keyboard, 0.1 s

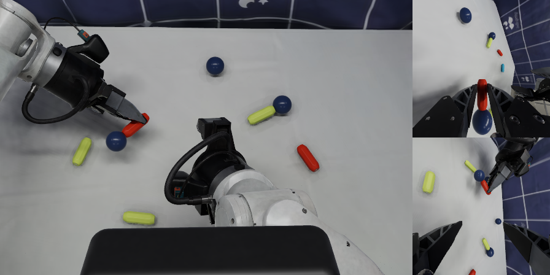R 2 749 368, -30 67 68, 3 -70 71, 80. L -114 796 454, 78 59 -23, 45 -77 -46, 18. Camera 867, 1 88 47, 100 -1 0

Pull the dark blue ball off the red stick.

R> a11 f3 i1 q2 l2 L> x18
